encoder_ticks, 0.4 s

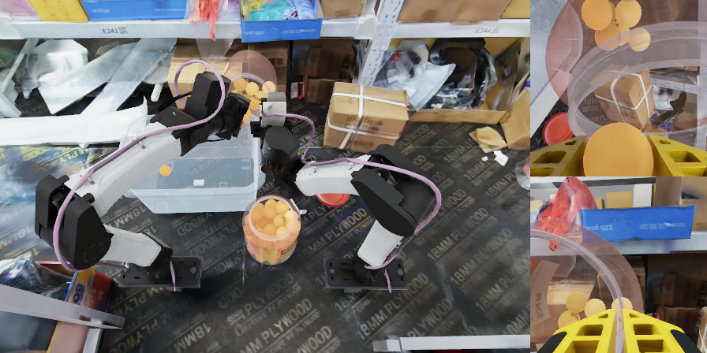R joints 51 94 44 58 49 -6, 362 -18 424, 100 3 9, 3 -100 -1, 3. L joints -33 77 65 -25 -3 -88, 340 54 409, 70 -39 -59, 47 -37 80, 37. Camera -197 -12 1011, 50 1 -86, 1 -100 0
2631,3120,2549,2707,2607,1985,3,1667,2919,2787,1764,2011,1051,37

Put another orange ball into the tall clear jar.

2631,3120,2549,2706,2607,1984,0,1667,2941,2810,1814,2013,1047,34
